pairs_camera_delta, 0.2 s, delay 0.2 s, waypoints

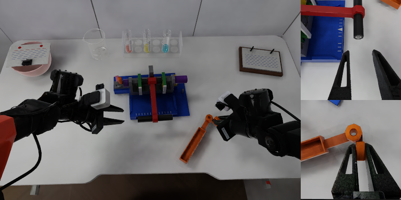R 218 66 679, -34 -4 94, 78 -56 26, 10. L -90 48 616, 87 15 46, 9 88 -46, 28. Camera 696, 0 -46 -89

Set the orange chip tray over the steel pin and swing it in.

R: position x=-28 y=-40 z=-1 rotation rx=-0.6 ry=-7.0 rz=-14.4 grip=-10 | L: position x=+1 y=+1 z=+1 rotation rx=+0.5 ry=+0.2 rz=+0.3 grip=-1
